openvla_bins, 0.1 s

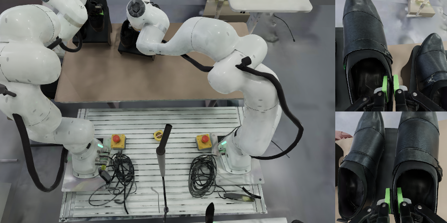R -141 -446 1065, -7 -16 98, 99 9 9, 8. L -373 -545 1059, 28 -25 93, 95 -4 -30, 6. Camera 986, 2 -40 -92

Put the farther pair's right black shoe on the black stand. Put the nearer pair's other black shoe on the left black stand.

124 130 132 128 128 128 1 125 132 138 128 128 128 0
